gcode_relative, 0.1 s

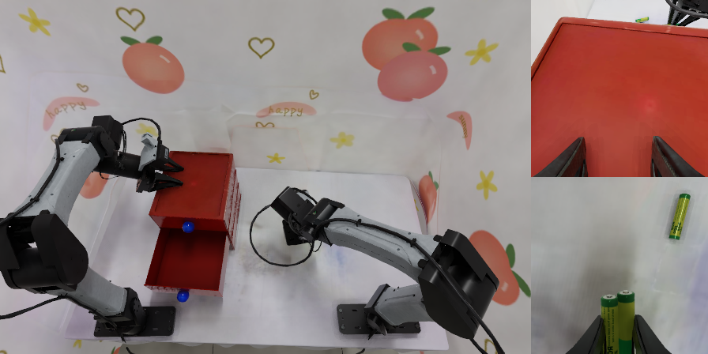R 217 -122 83, 32 5 -94, 19 -98 1, 19. L 313 191 229, 9 -83 -55, -99 -10 -1, 41. Camera -89 -44 866, 52 2 -85, -1 -100 -2

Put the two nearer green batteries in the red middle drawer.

T1 G91 G1 X-9.9 Y20.1 Z15.1 A-0.6 B-0.5 C6.4 S14.0
T2 G91 G1 X0.0 Y0.0 Z0.0 A0.0 B0.0 C0.0 S39.9
